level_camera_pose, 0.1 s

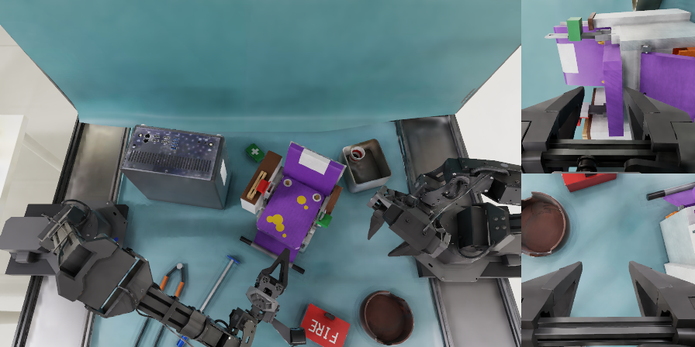R 252 659 144, -35 87 -36, -73 -1 68, 45. L 52 728 129, 51 -1 86, -6 100 5, 39. Camera 860, 0 91 42, 100 0 0
R563665286465587464427499568045 L513682282551499586494600505039

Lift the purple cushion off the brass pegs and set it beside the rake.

L505684285559499580498600502040
